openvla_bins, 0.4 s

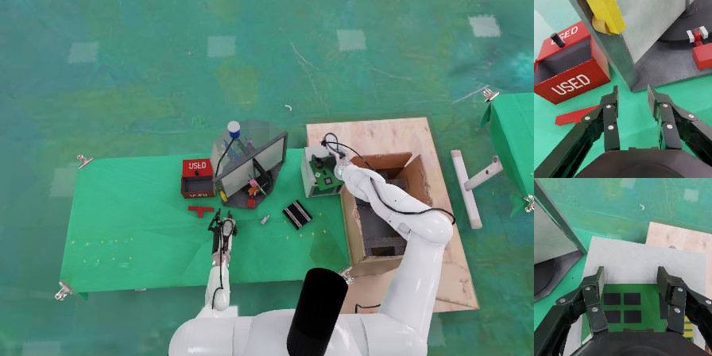R 220 -92 1385, -17 -29 94, 96 -26 10, 65. L -181 146 1462, -4 -64 77, 94 24 26, 36. Camera 1468, -1 -38 -93

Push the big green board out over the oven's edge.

128 128 128 128 128 128 173 169 144 131 120 164 162 101
